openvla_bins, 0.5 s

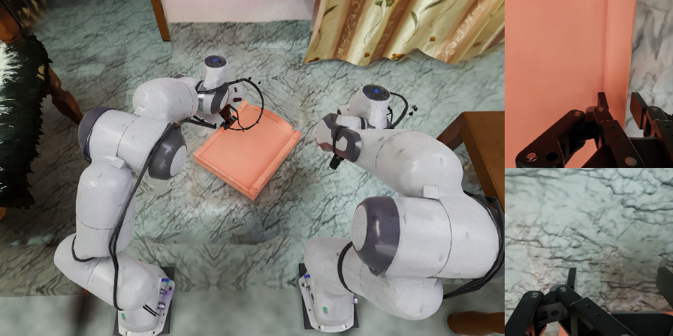R 301 -31 1076, -2 46 89, -58 72 -39, 80. L -120 -175 1253, -1 45 89, -81 -53 26, 30. Camera 1114, 2 -46 -89

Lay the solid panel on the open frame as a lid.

128 128 128 128 128 128 230 123 113 97 128 128 128 133
